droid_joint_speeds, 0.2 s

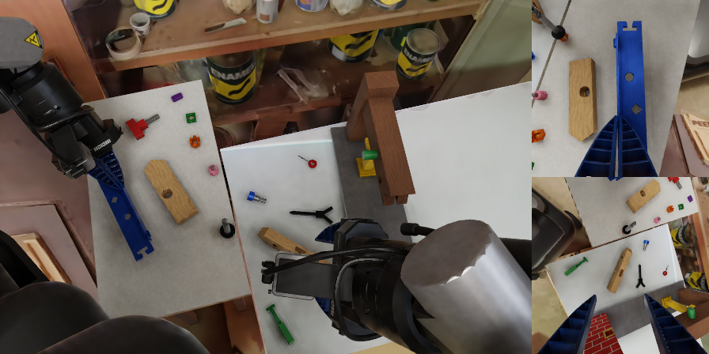R joints 13 -179 -30 -124 152 27 136, 292 10 216, 2 45 -89, 75 58 31, 59. L joints 55 101 21 -100 -39 -59 48, 191 387 56, -1 -56 -83, -96 25 -15, 3. Camera 152 -21 775, 29 28 -91, 69 -72 0

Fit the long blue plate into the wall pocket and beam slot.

[0.00, 0.00, 0.00, 0.00, 0.00, 0.00, 0.00, 0.41, -0.04, 0.02, -0.02, -0.10, 0.63, -0.09, -0.66, 1.00]
